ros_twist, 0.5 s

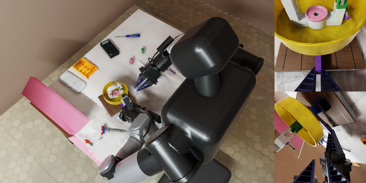R 346 -62 130, 28 79 -55, -73 -19 -65, 21. L 361 35 33, 76 -23 -60, -30 -95 -1, 10. Camera -42 415 1153, 32 -39 -86, -78 -62 -1

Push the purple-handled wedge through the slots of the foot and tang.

right_twist: {linear: {x: 0.000, y: 0.000, z: 0.000}, angular: {x: 0.00, y: 0.00, z: 0.00}}
right_gripper: {position: 0.020}
left_twist: {linear: {x: 0.021, y: -0.006, z: 0.001}, angular: {x: 0.00, y: 0.00, z: 0.00}}
left_gripper: {position: 0.000}
